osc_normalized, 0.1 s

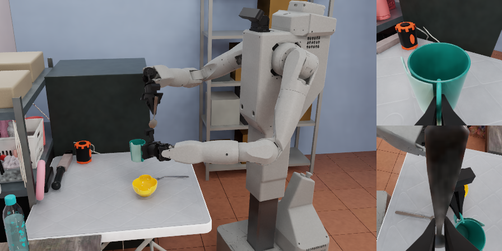R 600 -89 350, 8 71 -70, 100 -4 8, 10. L 668 -57 177, 28 -92 -27, -96 -29 -1, 5. Camera 1050 1641 931, -32 -88 -34, -94 34 0

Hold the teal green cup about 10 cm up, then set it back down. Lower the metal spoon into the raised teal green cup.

[0.128, -0.017, 0.008, 0.063, -0.001, -0.117, 1.00, 0.000, 0.000, 0.000, 0.000, 0.000, 0.000, 1.00]
